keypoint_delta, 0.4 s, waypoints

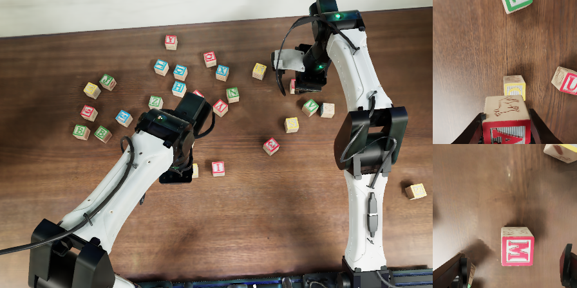R 184 834 477, -20 98 6, 4 -5 100, 70. L -118 775 224, -11 99 5, -6 -6 100, 31. Camera 902, -3 94 34, 100 4 0

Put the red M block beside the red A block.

R500502500500500495501501504 L467523496501501468497498530
